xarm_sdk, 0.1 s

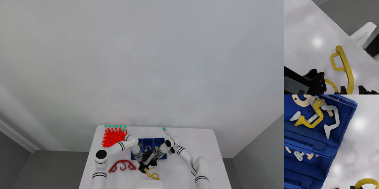R 344 -12 97, -13 43 -89, -93 -36 -4, 6. L 288 19 127, -29 -29 -91, -76 65 3, 29. Camera -58 28 1317, 68 1 -73, -1 -100 -2
right.set_servo_cartesian([344.2, -11.8, 97.0, -177.6, 26.6, -67.9])
right.set_gripper_position(86)
left.set_servo_cartesian([288.3, 19.0, 126.6, 177.8, -23.9, -130.0])
left.set_gripper_position(391)

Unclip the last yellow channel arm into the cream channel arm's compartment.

right.set_servo_cartesian([344.4, -12.0, 97.0, -177.6, 26.6, -68.0])
right.set_gripper_position(0)
left.set_servo_cartesian([283.3, 15.8, 124.4, 178.7, -24.5, -137.1])
left.set_gripper_position(397)
